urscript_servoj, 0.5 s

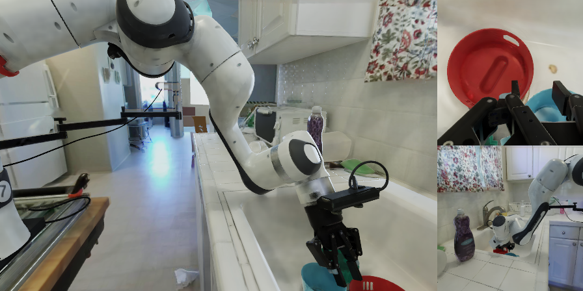R joints 15 67 -18 -79 -35 144 -62, 713 -85 96, 12 -58 -81, -99 -17 -3, 42. Camera 364 -405 498, 18 95 -25, 98 -19 -1
servoj([0.2607, 1.1717, -0.3077, -1.3793, -0.6099, 2.5084, -1.0835])
rq_move(132)

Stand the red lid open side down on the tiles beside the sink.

servoj([0.2633, 1.1703, -0.3164, -1.3910, -0.6282, 2.5194, -1.0651])
rq_move(133)
